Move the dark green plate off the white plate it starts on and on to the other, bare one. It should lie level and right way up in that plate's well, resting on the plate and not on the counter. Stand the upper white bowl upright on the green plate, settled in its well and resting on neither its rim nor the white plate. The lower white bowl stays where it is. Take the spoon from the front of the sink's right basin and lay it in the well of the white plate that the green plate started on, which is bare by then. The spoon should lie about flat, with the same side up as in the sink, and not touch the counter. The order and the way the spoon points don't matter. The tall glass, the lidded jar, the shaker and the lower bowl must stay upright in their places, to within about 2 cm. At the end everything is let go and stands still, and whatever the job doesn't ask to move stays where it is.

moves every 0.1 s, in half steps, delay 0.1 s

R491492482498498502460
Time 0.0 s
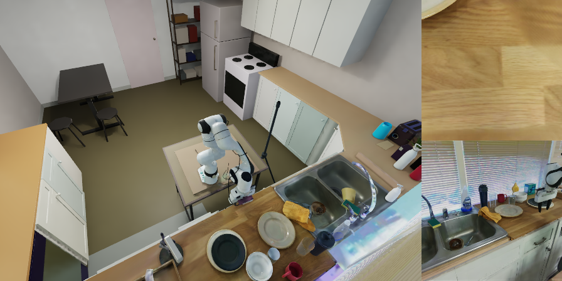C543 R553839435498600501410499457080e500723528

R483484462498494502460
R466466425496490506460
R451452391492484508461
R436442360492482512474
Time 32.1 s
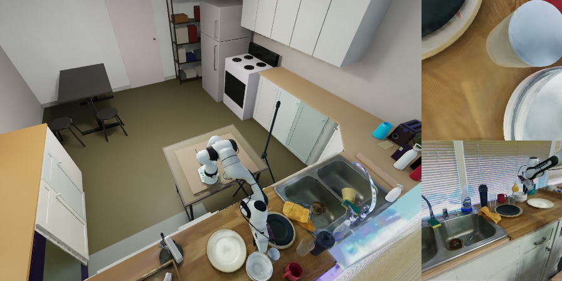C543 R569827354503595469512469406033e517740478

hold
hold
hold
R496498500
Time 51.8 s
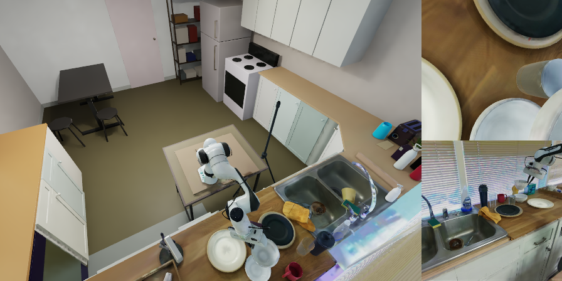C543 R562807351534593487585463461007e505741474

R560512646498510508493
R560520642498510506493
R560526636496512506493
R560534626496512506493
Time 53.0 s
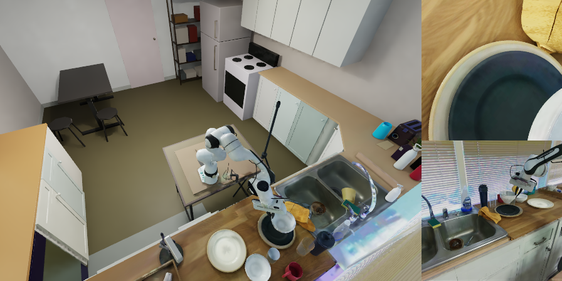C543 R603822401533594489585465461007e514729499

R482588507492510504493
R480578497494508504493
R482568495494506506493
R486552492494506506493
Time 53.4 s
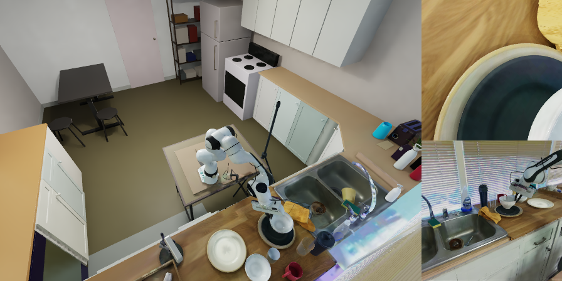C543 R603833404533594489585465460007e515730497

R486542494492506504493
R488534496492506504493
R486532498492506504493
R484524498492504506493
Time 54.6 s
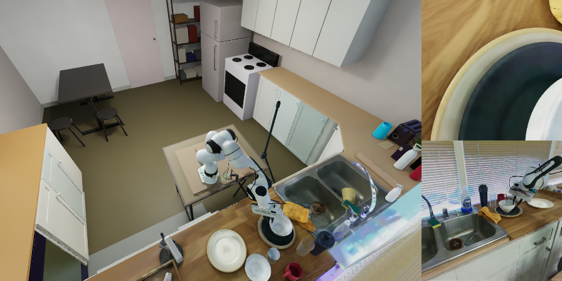C543 R603841402532594486584465459029e515732492

R486502508
R490498506
R496496502
hold
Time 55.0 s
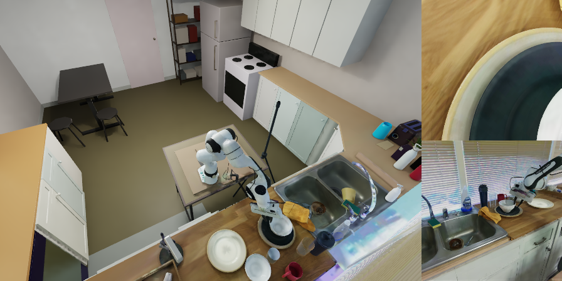C543 R602842403531594485584466459029e515731493

hold
hold
hold
hold
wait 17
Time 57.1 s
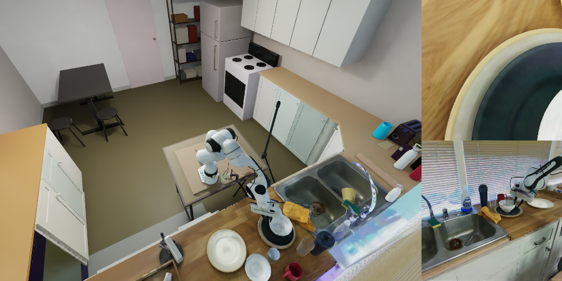C543 R601842403530594485585466459030e515731494

hold
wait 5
R492478504
R486456506
R478430511
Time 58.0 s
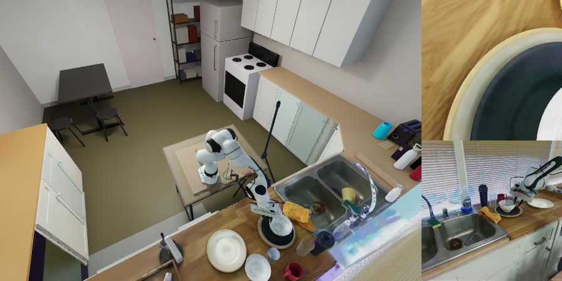C543 R601841403530594485585466459030e515731494

R472406517
R481404531
R491410540
R510434552502512498500
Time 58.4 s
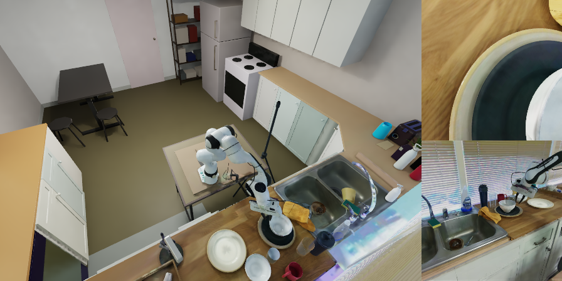C543 R598832403529594485585467458030e514729499

R524454557506526498500
R546474575512546498500
R565486590516558500500
R577490602516564502500
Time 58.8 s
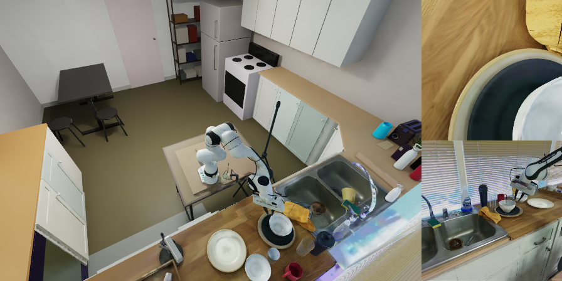C543 R603825410528595485577469445030e514727506

R583490606516566502500
R587486603516568502500
R587486598518568501500
R591488593518568501500
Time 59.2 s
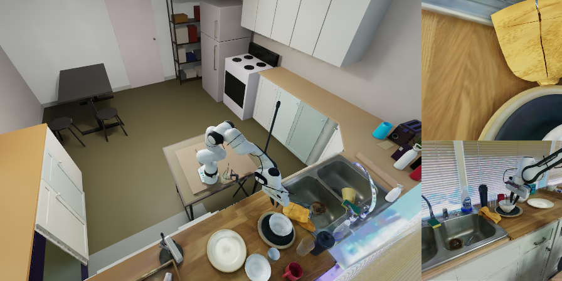C543 R616825425521597486553477419030e517727508

R595492591520568499500
R601498589520568499500
R605502589522568497500
R605506587522568497500
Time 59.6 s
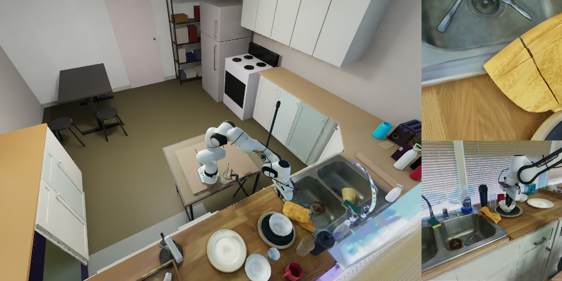C543 R628823439514598487520485403030e520728506

R605508585522566497500
R607514585522562499500
R610518583520556499500
R627532586514538500500
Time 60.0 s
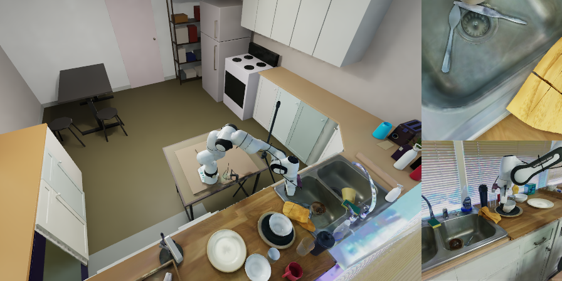C543 R641824452510599492484494401030e527732500

R643546592510520498500
R645560588508506498500
R638566580506500498500
R620560565
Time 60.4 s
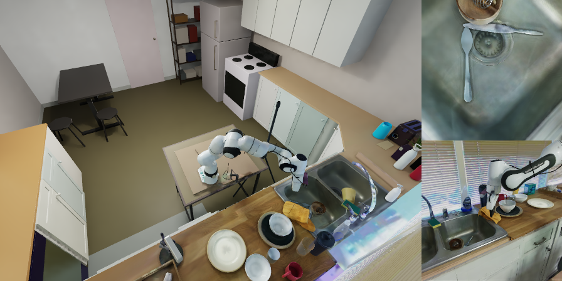C543 R659831464510599494472497404030e538740494

R604550551
R579532540
R561518532
R541502525
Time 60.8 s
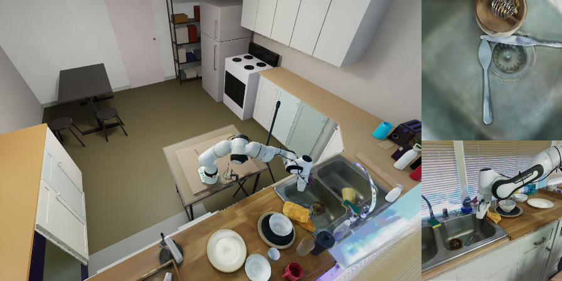C543 R672840470509599496472499404030e549750491

R527494521
R519490519
R515490520
R513492522
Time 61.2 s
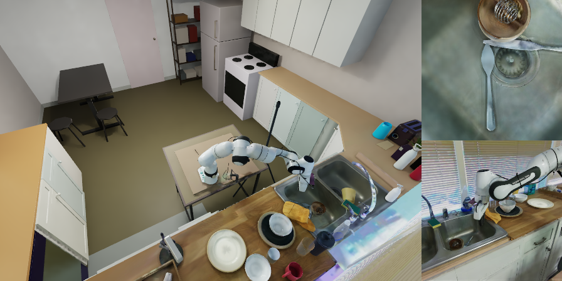C543 R674840470510599496472499404030e552753490

R511494520
R506498514
R502500506
hold
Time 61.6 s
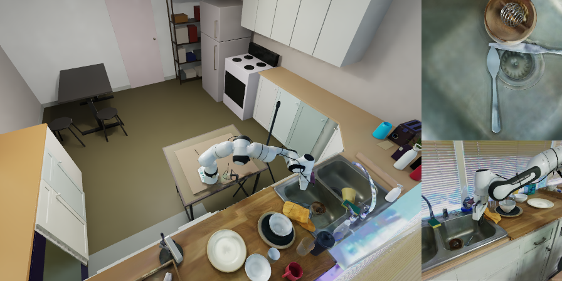C543 R676840473510599496473499404030e553753491

hold
hold
hold
hold
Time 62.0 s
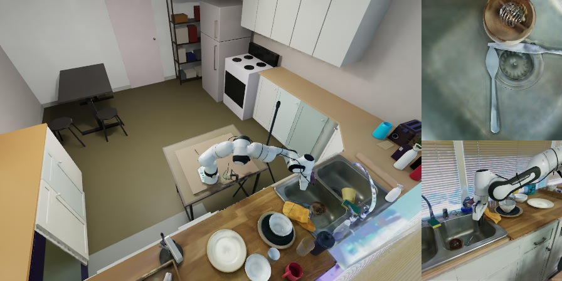C543 R676840473510599496473498404030e553753491

hold
R512518502504500498508
R526538501508500498508
R548570499512498496500
R568596498516496492500
R582616498518494489500
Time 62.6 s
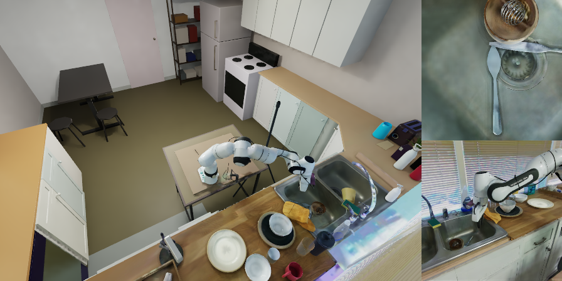C543 R678844472510599498472501404037e555757490

R586624497518494487500
R580624498516494488500
R572620500514494490500
R558614502510494492500
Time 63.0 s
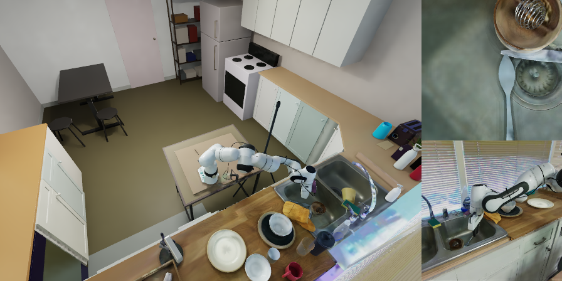C543 R687863472513599506473509404037e563772487

R548610503506494492500
R536606505504494492500
R528604505502494494500
R522592505500496494500
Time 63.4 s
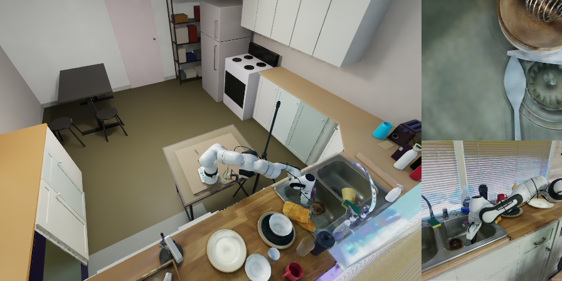C543 R691881472514599509473513404037e569785487

R522578505500496494500
R522566507500496494500
R522560507498494494500
R520550507498494494500
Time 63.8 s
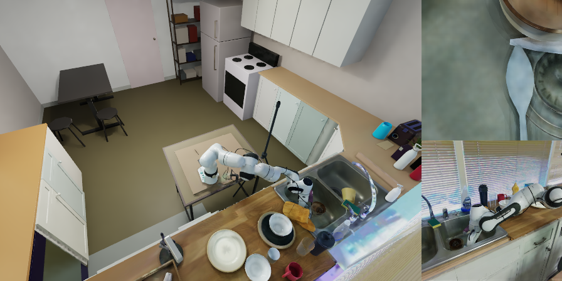C543 R692894473514598510473514405037e571794488

R520544507498494494500
R518526503498496494500
R518512499498496494500
R516502498498496494500
